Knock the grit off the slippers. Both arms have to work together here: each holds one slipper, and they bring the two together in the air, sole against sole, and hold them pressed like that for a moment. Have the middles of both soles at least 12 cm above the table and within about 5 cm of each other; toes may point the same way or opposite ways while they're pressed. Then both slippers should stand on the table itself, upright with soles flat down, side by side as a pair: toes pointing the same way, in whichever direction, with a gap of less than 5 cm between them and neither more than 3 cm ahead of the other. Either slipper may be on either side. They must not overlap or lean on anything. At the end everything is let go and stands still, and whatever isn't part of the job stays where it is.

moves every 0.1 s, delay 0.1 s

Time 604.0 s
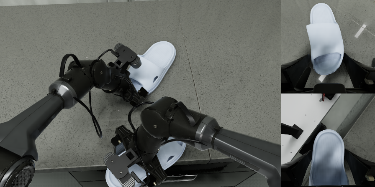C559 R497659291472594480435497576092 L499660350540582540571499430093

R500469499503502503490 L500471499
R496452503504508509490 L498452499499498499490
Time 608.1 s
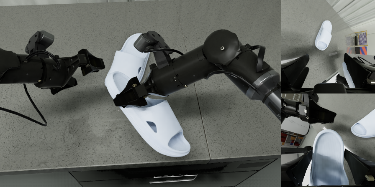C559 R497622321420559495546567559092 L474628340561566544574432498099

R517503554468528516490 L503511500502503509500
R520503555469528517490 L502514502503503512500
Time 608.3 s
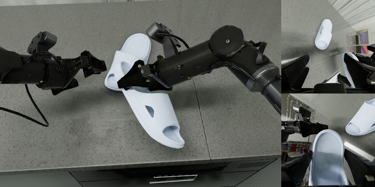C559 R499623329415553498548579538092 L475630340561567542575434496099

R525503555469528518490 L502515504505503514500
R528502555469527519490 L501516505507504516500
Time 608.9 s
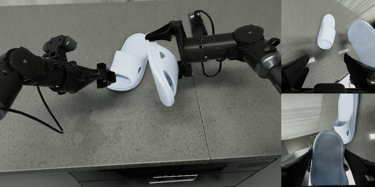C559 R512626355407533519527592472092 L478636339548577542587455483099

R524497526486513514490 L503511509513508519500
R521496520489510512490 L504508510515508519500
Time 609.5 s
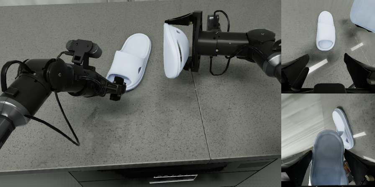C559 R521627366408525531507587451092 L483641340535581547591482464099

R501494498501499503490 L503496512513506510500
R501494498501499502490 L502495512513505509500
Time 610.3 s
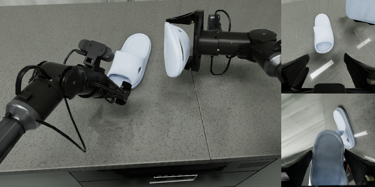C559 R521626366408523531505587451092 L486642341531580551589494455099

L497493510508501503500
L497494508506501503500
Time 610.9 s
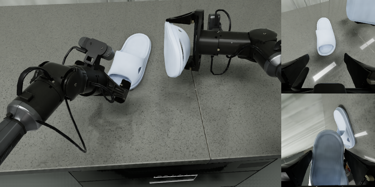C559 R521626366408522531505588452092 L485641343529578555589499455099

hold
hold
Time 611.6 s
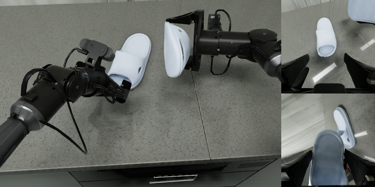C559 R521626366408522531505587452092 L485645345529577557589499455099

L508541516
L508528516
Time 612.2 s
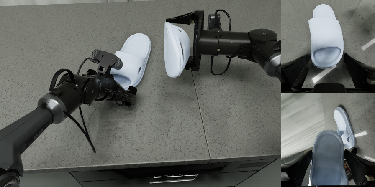C559 R521626366408522531505587452092 L488661352529578556589499455099

L507498512
L505498507
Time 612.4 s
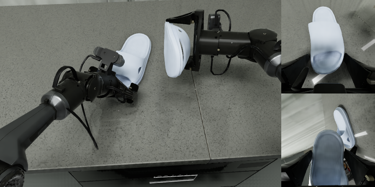C559 R521626366408522531505587452092 L489661355529577556589499455099

L503498503
L501498500500501500480
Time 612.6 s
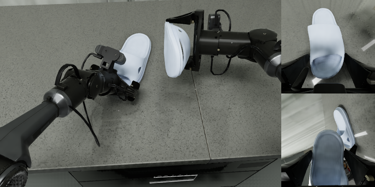C559 R521626366408522531505587452092 L490661356529577557589499455099

L500498500500500500480
L500498499500500500483
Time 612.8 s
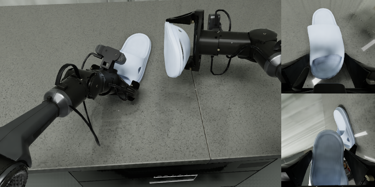C559 R521626366408522531505587452092 L490661356529577557589499455097

L500498499500500500484
L500498500500500500484
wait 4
L501493500
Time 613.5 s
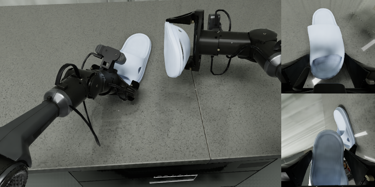C559 R521626366408522531505587452092 L490661356529577556589499455096

L501488500
L500479500
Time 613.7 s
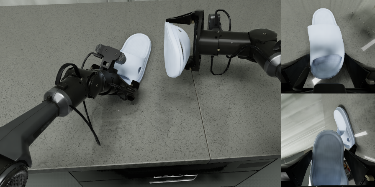C559 R521626366408522531505587452092 L490660356529578556589499455096

L500470500
L500468500
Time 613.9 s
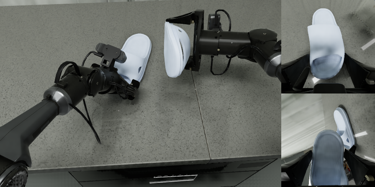C559 R521626366408522531505587452092 L490659356529579555589499455096

L500471501
L500480501
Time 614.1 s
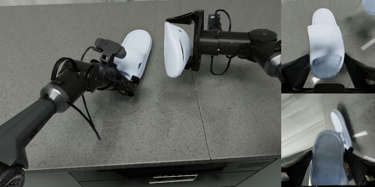C559 R521626366408522531505587452092 L490654356529579555589499455096

L500488501
L500491501
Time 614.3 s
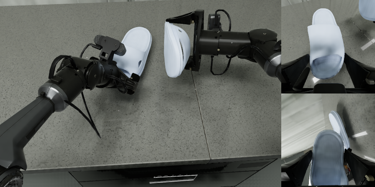C559 R521626366408522531505587452092 L490652355529579555589499455096

L500492502
L500492502
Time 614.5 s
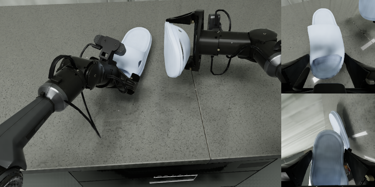C559 R521626366408522531505587452092 L490652355528579555589499455096

L500492502
L500493502
L500495502
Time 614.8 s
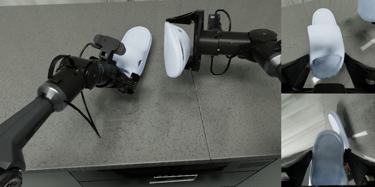C559 R521626366408522531505587452092 L490651355529578555589499455096

L500497502
L500498502
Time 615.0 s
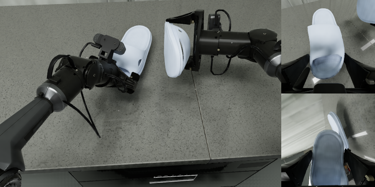C559 R521626366408522531505587452092 L490651355529578556589499455096

L500498502
L500499501
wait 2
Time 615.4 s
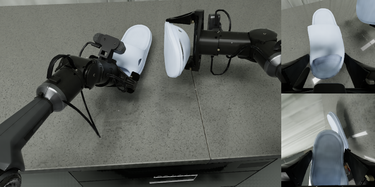C559 R521626366408522531505587452092 L490650356529578556589499455096

hold
hold
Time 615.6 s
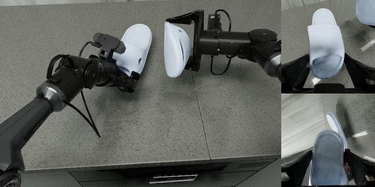C559 R521626366408522531505587452092 L490650356529577556589499455096

hold
R499500500 L499496500
R497500500500499501490 L498491499499499499490
R494500500 L494484496496496496490
R492500501 L490480492493493492490
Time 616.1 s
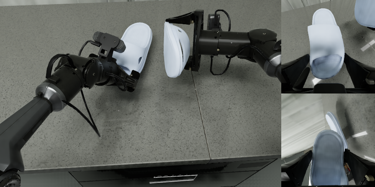C559 R521626366408522531505587452092 L490648356529577557589499455096

R489500501500498501490 L483479486487487485490
R488501502 L480479480483483479490
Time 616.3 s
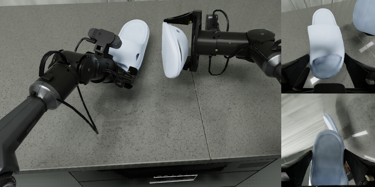C559 R520626365407522530505587452092 L489646355530577556590496457096

R486501503500498501490 L480481475479480473490
R484502504 L482482471477479469490
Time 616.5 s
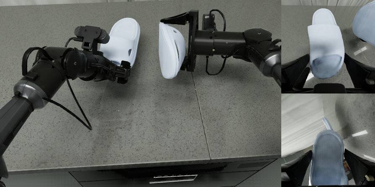C559 R517625365406521528505588452092 L485640353534577554593480470096

R480502504499499501490 L486485469476480466490
R477502504499499501490 L490486468476480464490
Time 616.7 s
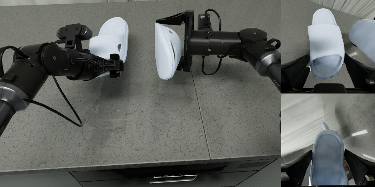C559 R514625364406521527506588453092 L481635349540576552591462485096

R472501503499498501490 L495483469477482461490
R469500503499498502490 L498480471478483459490
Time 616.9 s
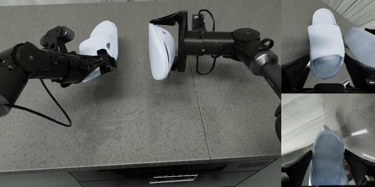C559 R510625364405520525506588453092 L478631345547572551583445501096

R469500503 L501476474480484457490
R470500502498500501490 L503473477482485456490
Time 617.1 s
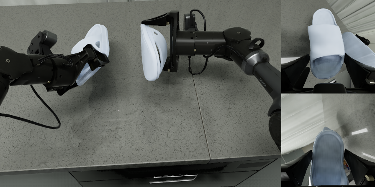C559 R504626363405520523507588453092 L476626341555565552569429515096

R474500502 L506469481485486455490
R478499503499501501490 L508465484487487453490
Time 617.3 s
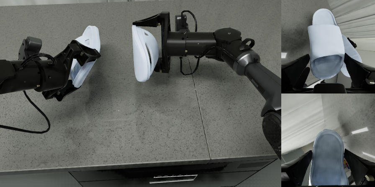C559 R499626363404519522507588453092 L474621339561556556550418526096

R483499504 L516468488490490456490
R486499504 L523470492492492460490
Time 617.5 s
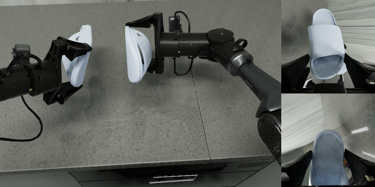C559 R495626362404519521507588452092 L474615337566544562529410533096

R490499504 L527480495493496471490
R493498504 L529489496494500480490
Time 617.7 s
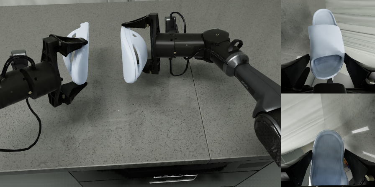C559 R493626362404519521507588452092 L475610337567533567511407535096

R497498505 L524496496495504486490
R499498505 L519500495495506489490
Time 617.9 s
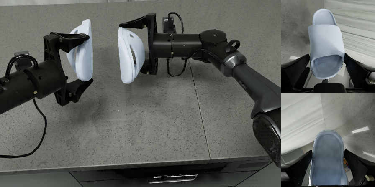C559 R492626362404519521507588452092 L477608338566529569504407535096

R500498505 L516501495495507491490
R501498505 L515501494495507492490
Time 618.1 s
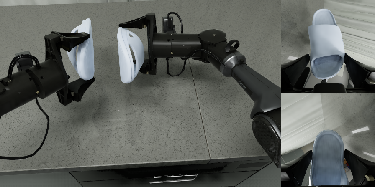C559 R492626362404519522507588452092 L478608338566528570502407536096

R501498505 L515501494495507492490
R501498504 L515501494495507492490
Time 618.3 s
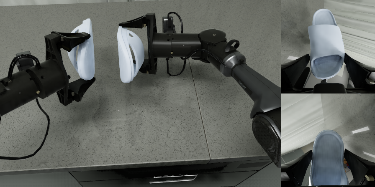C559 R492626362404519522506588452092 L478608338566528570501407536096

R500499502 L514502494496507493490
L512502494497506494490
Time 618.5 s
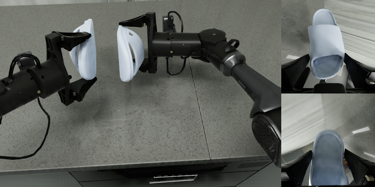C559 R492626363404519523506587452092 L479607338567527569499407537096

L508502495498505497490
L505501496499504499490
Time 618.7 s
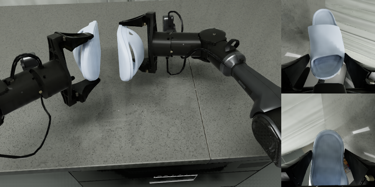C559 R492626363405519523506587452092 L480608337570526567497408538096

L503501498
hold
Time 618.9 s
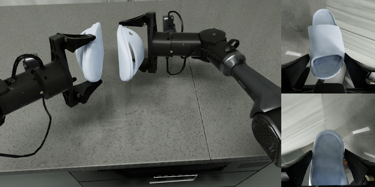C559 R492626363405519523506587452092 L481608337571526565497408539096

hold
hold
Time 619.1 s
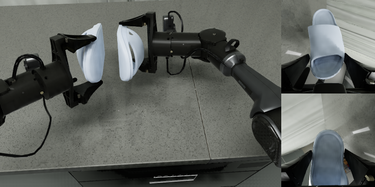C559 R492626363405519523506587452092 L482608336572526565497408540096

hold
R496500500 L504499501
R491500500 L508499501
R488500500 L512499501
R486500499 L512498503
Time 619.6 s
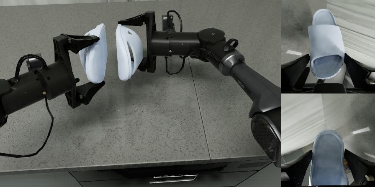C559 R490626364405519523505588452092 L484608336573526564498408539096

R487500499 L510498504
R488500499 L509498505500497499490
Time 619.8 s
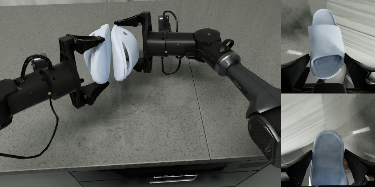C559 R488626363405519523506588452092 L486608336573526563499408539096

R490500499 L508498504500497499490
R490500499 L510498502
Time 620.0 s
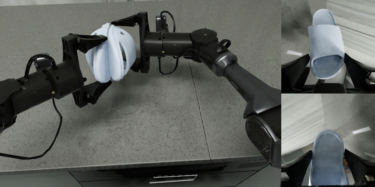C559 R487626363405519523505587451092 L487608336572526564499408539096

R490500497 L509498500
R491499495 L507497499
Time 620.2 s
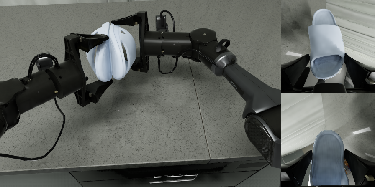C559 R486626364405519525505587452092 L488609338570526566498408539096

R492499494 L506497498
R493499494 L506496497
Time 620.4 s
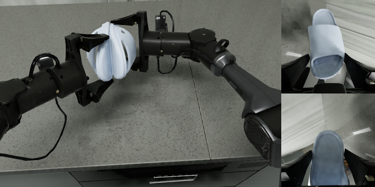C559 R486626365405519525505587451092 L488609338570527566498408539096

R493499493 L506496497
R493498493 L506496497
R493499494 L506496497
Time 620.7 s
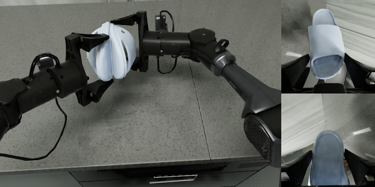C559 R486626365405519525505587451092 L488609338570527566498408539096

R494499494 L506496497
R494499494 L505497497
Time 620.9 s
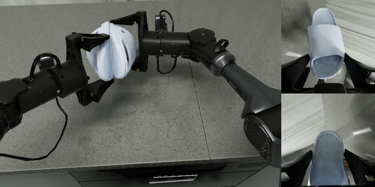C559 R486626365405519526504587452092 L488609338570526566498408539096

R496500495 L503498498
R497500496 L501498498
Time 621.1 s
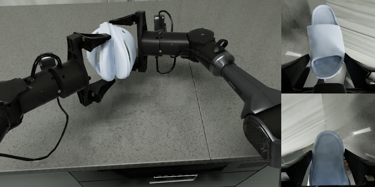C559 R485626364405519525505587452092 L489608338571526566498408539096

R498500497 L500499499
R499500498
